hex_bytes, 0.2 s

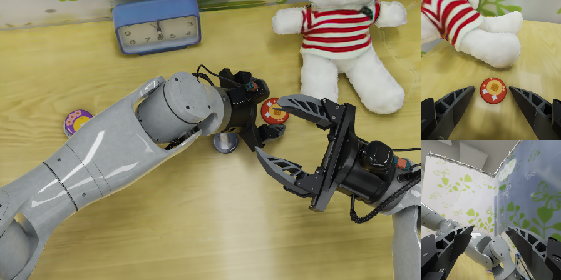R 78 747 238, -89 -33 33, 33 5 94, 66. L 109 1034 367, 66 71 25, 36 0 -93, 65. Camera 1047, 0 96 29, 100 0 0

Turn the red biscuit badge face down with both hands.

8008008008008008002827F280180A8008008002F9
